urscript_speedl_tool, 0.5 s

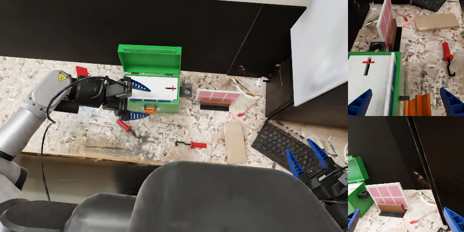R 387 707 87, -42 9 90, 86 37 37, 98. L -95 739 245, 84 54 0, -1 1 -100, 81. Camera 914, 0 97 26, 100 0 0

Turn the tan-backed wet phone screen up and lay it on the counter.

speedl(in_tool([-0.040, -0.011, 0.036, -0.14, 0.06, 0.21]), a=5) # right
rq_move(12) # right
speedl(in_tool([0.009, 0.022, -0.001, 0.03, 0.13, -0.01]), a=5) # left
rq_move(14) # left
